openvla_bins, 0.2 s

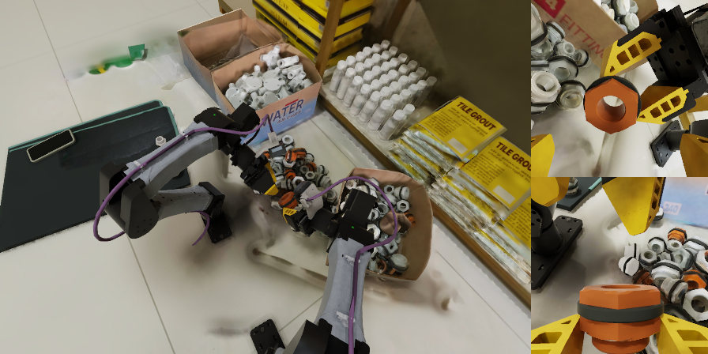R 75 75 656, -64 -31 70, 69 -64 34, 42. L 21 20 644, 72 66 22, 1 31 -95, 75. Camera 784, 1 -47 -89

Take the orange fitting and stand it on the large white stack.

128 128 128 128 128 128 102 128 129 128 128 127 128 208
